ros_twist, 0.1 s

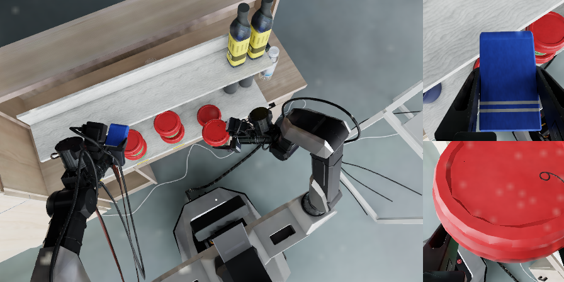R 338 -143 221, 53 73 -44, 80 -60 -4, 75. L 424 146 381, 61 -46 -65, -60 -80 1, 49. Camera 99 14 1117, 25 -14 -96, -48 -88 0

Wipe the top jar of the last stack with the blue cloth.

right_twist: {linear: {x: -0.024, y: 0.237, z: 0.125}, angular: {x: -0.01, y: 0.03, z: 0.68}}
right_gripper: {position: 0.058}
left_twist: {linear: {x: -0.256, y: -0.057, z: 0.058}, angular: {x: -0.01, y: 0.01, z: -0.83}}
left_gripper: {position: 0.032}
